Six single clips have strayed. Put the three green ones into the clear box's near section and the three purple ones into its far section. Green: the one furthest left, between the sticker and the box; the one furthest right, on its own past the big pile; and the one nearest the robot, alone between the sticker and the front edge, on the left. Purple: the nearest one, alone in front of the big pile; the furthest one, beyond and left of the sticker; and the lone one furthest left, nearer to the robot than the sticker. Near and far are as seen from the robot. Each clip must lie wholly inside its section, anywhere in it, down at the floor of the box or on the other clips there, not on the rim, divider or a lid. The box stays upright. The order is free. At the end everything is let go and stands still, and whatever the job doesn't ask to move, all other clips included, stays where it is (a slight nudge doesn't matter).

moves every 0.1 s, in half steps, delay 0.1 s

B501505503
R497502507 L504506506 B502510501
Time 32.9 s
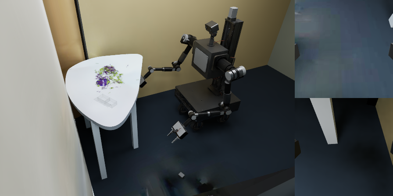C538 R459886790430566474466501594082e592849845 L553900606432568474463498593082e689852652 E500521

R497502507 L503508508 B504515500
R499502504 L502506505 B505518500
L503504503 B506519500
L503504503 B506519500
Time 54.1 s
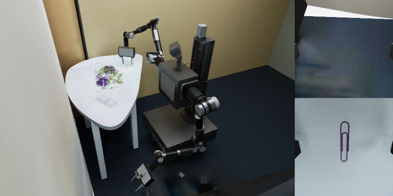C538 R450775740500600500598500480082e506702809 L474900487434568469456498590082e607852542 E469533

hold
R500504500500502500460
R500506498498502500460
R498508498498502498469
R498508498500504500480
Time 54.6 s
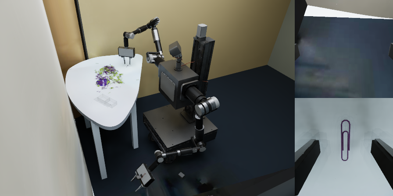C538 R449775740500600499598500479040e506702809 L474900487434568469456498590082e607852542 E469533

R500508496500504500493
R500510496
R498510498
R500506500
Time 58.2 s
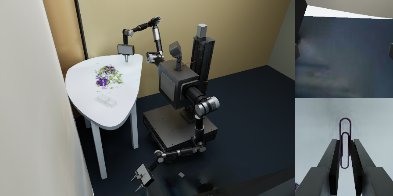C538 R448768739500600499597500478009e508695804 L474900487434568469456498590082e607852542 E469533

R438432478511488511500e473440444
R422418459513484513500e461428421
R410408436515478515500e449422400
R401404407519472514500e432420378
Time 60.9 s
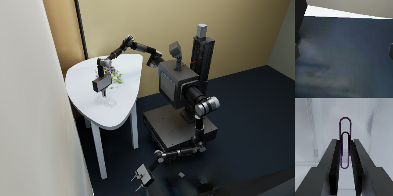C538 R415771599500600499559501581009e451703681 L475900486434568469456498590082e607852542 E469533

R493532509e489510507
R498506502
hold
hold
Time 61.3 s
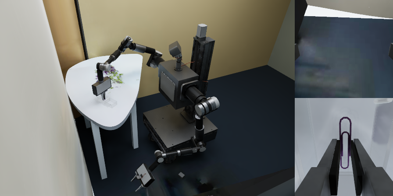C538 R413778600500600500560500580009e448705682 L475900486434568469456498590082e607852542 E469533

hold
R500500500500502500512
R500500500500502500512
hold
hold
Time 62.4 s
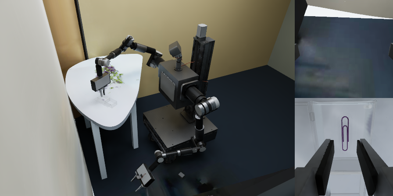C538 R413766600500600500561500579020e451703680 L475900486434568469456498590082e607852542 E469533

hold
hold
hold
R500500502500496500500e498500502
R501498512500492500500e495494514
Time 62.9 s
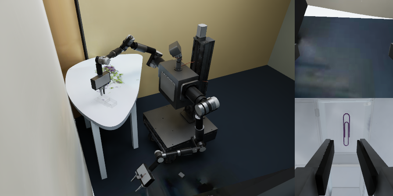C538 R413765600500600499561501580020e451701681 L475900486434568469456498590082e607852542 E469533

R503498528500484500500e489486533
R504500542500476502500e483480554
R507500554502472502500e482476566
R512502565502468502500e483474576
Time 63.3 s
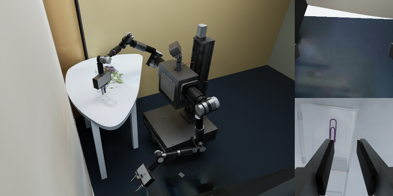C538 R415766607500600500549500587020e449699689 L475900486434568469456498590082e607852542 E469533

R519504573500464502500e484472590
R528506582500462500500e487474598
R534510585500462500500e489478599
R540514587500462500500e493482599
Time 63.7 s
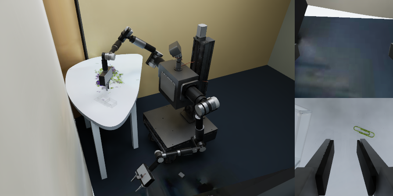C538 R420768622499600501522499597020e446693707 L475900486434568469456498590082e607852542 E469533

R544516586500464498500e499486597
R548518582500466498500e502490590
R545520572500468498500e503494580
R540518561500474498500e504498568
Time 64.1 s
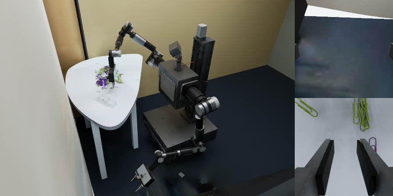C538 R430772640500600501495499600020e446690726 L475900486434568469456498590082e607852542 E469533

R530512545498482500500e505500552
R516506527498488500500e503500532
R507502511e501500512
hold
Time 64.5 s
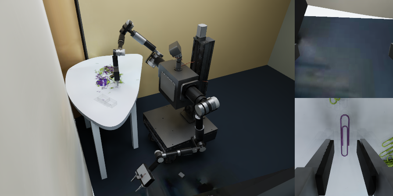C538 R436774648500600500483500599020e446690736 L475900486434568469456498590082e607852542 E469533

hold
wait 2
R498504498500500500506
R500508498500502500506
R500510500
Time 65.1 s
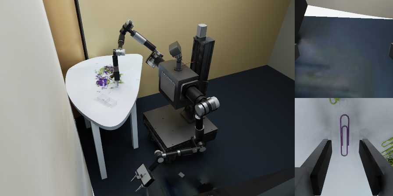C538 R436774648500600500484500599025e446690736 L475900486434568469456498590082e607852542 E469533

R500510500
R500508498
R500508500
R498510500
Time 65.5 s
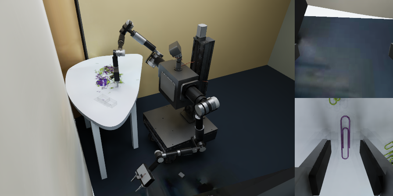C538 R436776648500600499484501599026e446691736 L475900486434568469456498590082e607852542 E469533

R498510498502502500500
R500510498
R502508500
R500506500
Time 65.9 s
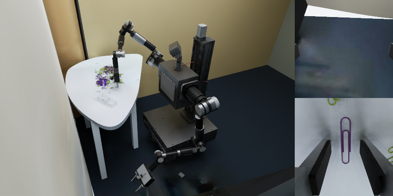C538 R436778648500600500485500599026e446691735 L475900486434568469456498590082e607852542 E469533

R500506500
R500506500
R500506500
R500504500
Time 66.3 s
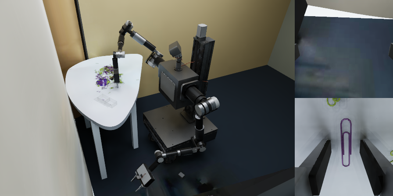C538 R436779648500600500485500599026e445691735 L475900486434568469456498590082e607852542 E469533

R500504500
hold
R500504502
R500504502
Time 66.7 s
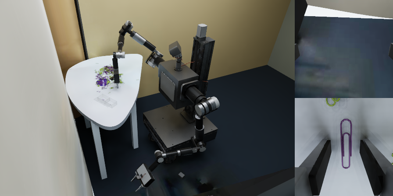C538 R436780648500600500485500599026e445692735 L475900486434568469456498590082e607852542 E469533

R500504500
R500500500
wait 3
R500500500500500500481
R500500500500500500481
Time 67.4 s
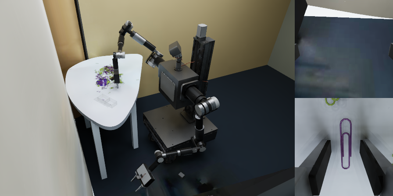C538 R436780648500600500485500599018e445692735 L475900486434568469456498590082e607852542 E469533

hold
hold
R500454500
R500408500
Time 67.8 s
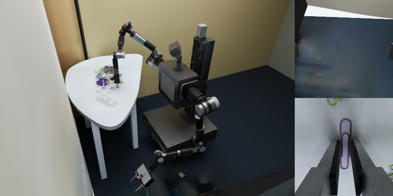C538 R436779648501600501485499599009e445691735 L475900486434568469456498590082e607852542 E469533

R500434496
R500482498
hold
hold
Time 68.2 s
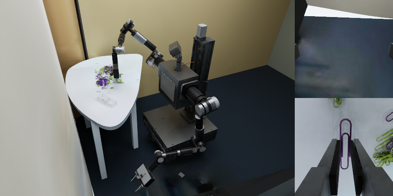C538 R435769648500600500485500599009e448689735 L475900486434568469456498590082e607852542 E469533

hold
R497500494500502500500e499500494
R486496479500508500500e496500478
R470490461500518500500e494502456
R461490441500526502500e492506436
R455490428500530502500e493508420
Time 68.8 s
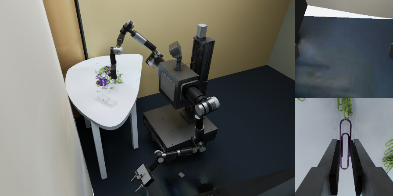C538 R431767642500600500495500600009e447689729 L475900486434568469456498590082e607852542 E469533

R452492418500536500500e495514406
R454496414500538500500e499520400
R458500411500538500500e502524395
R464504409500540500500e506530393
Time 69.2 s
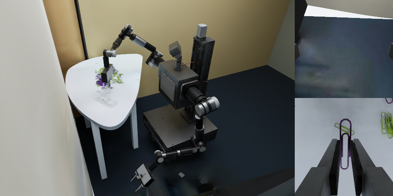C538 R420765624499600500522500597009e446692710 L474900486434568469456498590082e607852542 E469533

R470508416500538500500e511532401
R477510424500536500500e514534408
R486510435500532500500e515532420
R493512446500526498500e516528434
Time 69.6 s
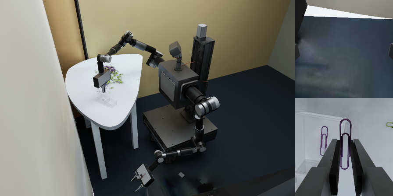C538 R413766608499600500549500587009e448698690 L474900486434568469456498590082e607852542 E469533

R496510460500520498500e514522453
R498506476500512500500e508514473
R499502492e501504492
hold
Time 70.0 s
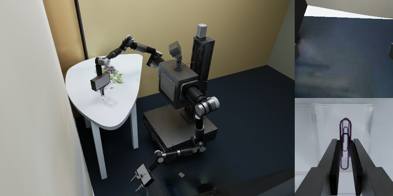C538 R412768601500600500560500580009e450703681 L474900486434568469456498590082e607852542 E469533

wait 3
R502520498e492504505
R502554498500502500500e481514514
R504560502e481514514
R502530504e491506509
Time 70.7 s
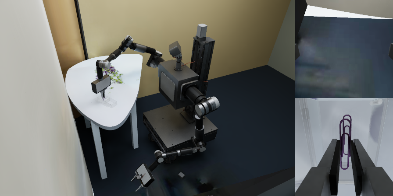C538 R413774600500600500560500580009e449704682 L474900486434568469456498590082e607852542 E469533

R500508502
hold
hold
hold
R500500500500500500512
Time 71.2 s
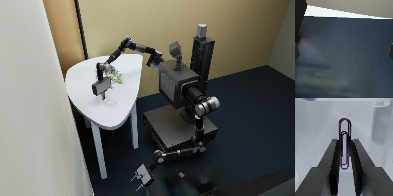C538 R413778601500600501560500580009e448705682 L474900486434568469456498590082e607852542 E469533

R500500500500500500512
hold
hold
hold
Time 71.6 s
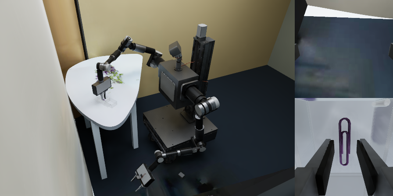C538 R413778601500600501560500580020e448705682 L474900486434568469456498590082e607852542 E469533

hold
R500470500
R498442500
R498432498
R502432498
R502462498
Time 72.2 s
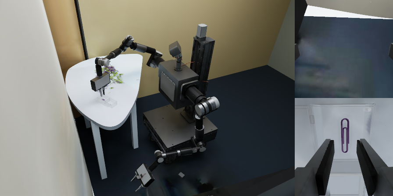C538 R412766601500600500561500579020e451703681 L474900486434568469456498590082e607852542 E469533

R502490498
hold
hold
R488506517500494500500e488500517
R459522558500480500500e460500562
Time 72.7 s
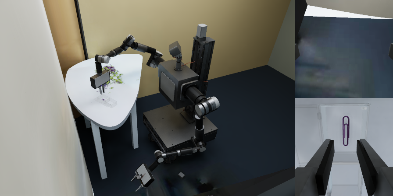C538 R412763601500600500560500580020e451702682 L474900486434568469456498590082e607852542 E469533

R433540607500464500500e436504608
R429548631500456498500e432510633
R449550623500460498500e445516625
R469534583500476498500e468512587
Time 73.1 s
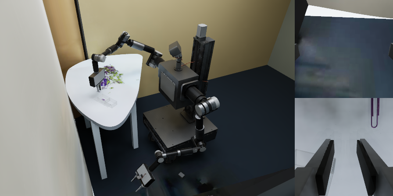C538 R401771622500600500535500594020e441703700 L475900486434568469456498590082e607852542 E469533

R489512535500492500500e489506535
R497502506
hold
hold
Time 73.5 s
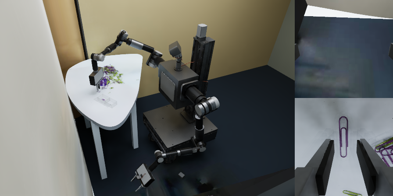C538 R398774630500600500528500596020e437704710 L474900486434568469456498590082e607852542 E469533

hold
R500504500500500500506
R500508500500500500506
R500508498
R500510498
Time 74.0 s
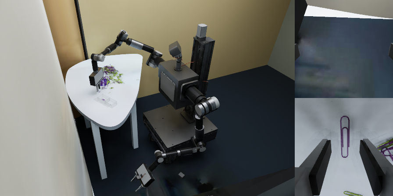C538 R398775630500600500528500596026e437704710 L474900486434568469456498590082e607852542 E469533

R500510500
R500510500
R500510500
R500510500
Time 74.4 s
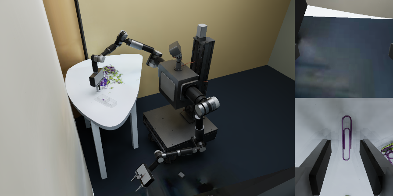C538 R398777629500600500528500596026e437705710 L474900486434568469456498590082e607852542 E469533

R500510500500502498500
R500504498
R500504500
R500506500
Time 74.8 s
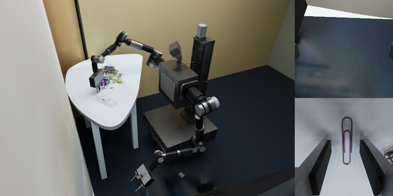C538 R398778629500600500528500596026e436706710 L474900486434568469456498590082e607852542 E469533

R500506500
R500506500
R500504500
R500504500
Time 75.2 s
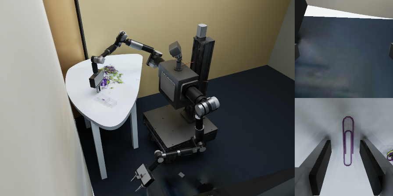C538 R398779629501600500528500596026e436706710 L474900486434568469456498590082e607852542 E469533

R500504500
R500504502
R500504502
R500504500
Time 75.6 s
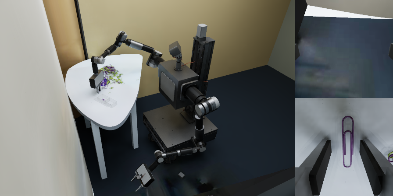C538 R398780629501600500528500596026e436706710 L474900486434568469456498590082e607852542 E469533

R500500500
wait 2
R500498500
R500496500
hold
R502500500500500500481
R500502500500500500481
hold
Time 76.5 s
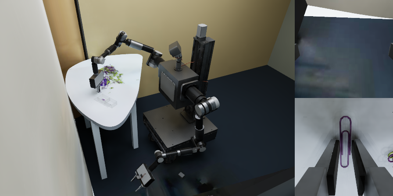C538 R398780629501600500529500596010e436706710 L474900486434568469456498590082e607852542 E469533

hold
R502454500
R500408500
R500438496
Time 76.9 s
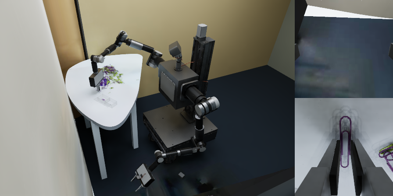C538 R398775630501600500529499596009e437705710 L474900486434568469456498590082e607852542 E469533

R500484498
hold
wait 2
R508500481500506500500e504498482
R525498439500520500500e519496440
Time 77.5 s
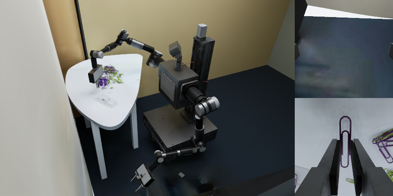C538 R398769629500600499530500595009e440702706 L474900486434568469456498590082e607852542 E469533

R546494393502536500500e539496396
R564496371502542502500e553500375
R563498382500538502500e554502391
R549500419500524500500e541504426
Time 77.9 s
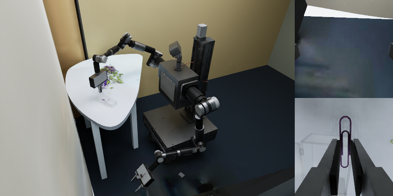C538 R408767608500600500554500584009e446702689 L474900487434568469456498590082e607852542 E469533

R521500468500508500500e517502470
R503500494
hold
hold
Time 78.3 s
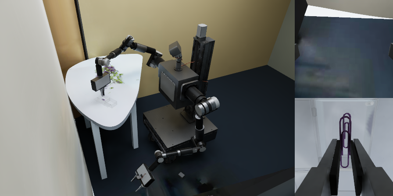C538 R413767600501600499560500580009e451703680 L475900486434568469456498590082e607852542 E469533

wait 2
R500520500e493502507
R502552500500502500500e483510516
R502558504e481512516
R502530504e489506511
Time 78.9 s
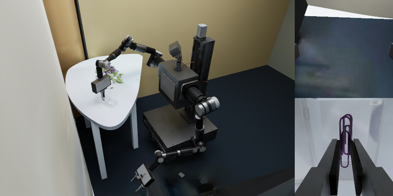C538 R413774600500600500560500580009e449704681 L475900486434568469456498590082e607852542 E469533

R500506502
hold
hold
hold
R500500500500502500512
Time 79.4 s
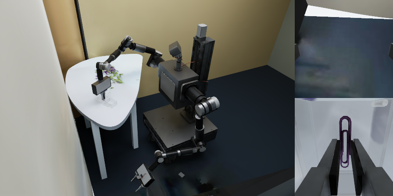C538 R413777601501600500560500580009e448705682 L475900486434568469456498590082e607852542 E469533

R500500500500502500512
hold
hold
hold
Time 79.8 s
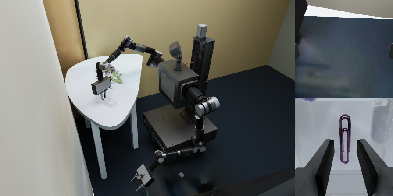C538 R413777601501600500561500579020e449704682 L475900486434568469456498590082e607852542 E469533

hold
R500456500
R500414500
R500398496
R502400496
R504442496
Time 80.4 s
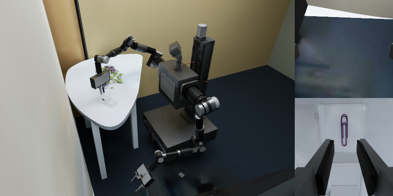C538 R413760601501600500561499579020e453701679 L475900486434568469456498590082e607852542 E469533

R504488496
hold
hold
hold
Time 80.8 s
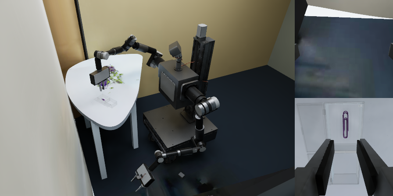C538 R413755600500600499561500579020e456700676 L475900486434568469456498590082e607852542 E469533

R500502502500496500500e498498504
R498504504500490502500e495496510
R497506508500482502500e491496515
R495508512500474500500e488494521
R495512516500466500500e486494527
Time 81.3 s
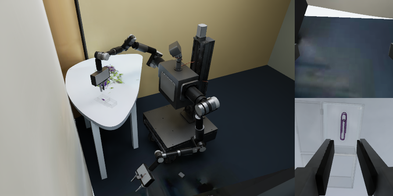C538 R413757602500600500553500585020e454700678 L475900486434568469456498590082e607852542 E469533

R496516520500458502500e483492534
R496518526502454502500e482492540
R499520530502450502500e480492542
R501522530500448500500e480492546
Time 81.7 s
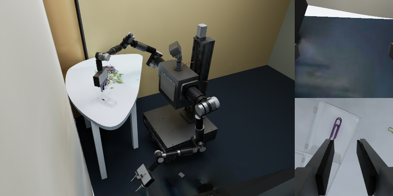C538 R413760606499600501522500598020e451698685 L475900486434568469456498590082e607852542 E469533

R503524536500444500500e480492550
R505526538502442500500e480492550
R509526537502442500500e482494550
R513528537500444498500e484494550
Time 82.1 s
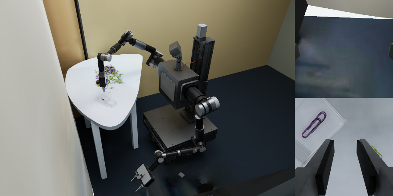C538 R414766613498600501479499598020e447697695 L475900486434568469456498590082e607852542 E469533

R514528539500446498500e484496550
R514528539502450498500e486498547
R515526535500454498500e490498541
R517524533500456498500e492498543
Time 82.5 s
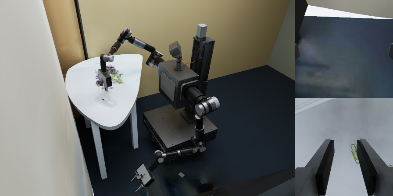C538 R417772621499600501442499581020e444696705 L475900486434568469456498590082e607852542 E469533

R517518531500464498500e493498535
R514516525500470498500e495500529
R510512517500478500500e496500520
R507508509500488500500e497500512
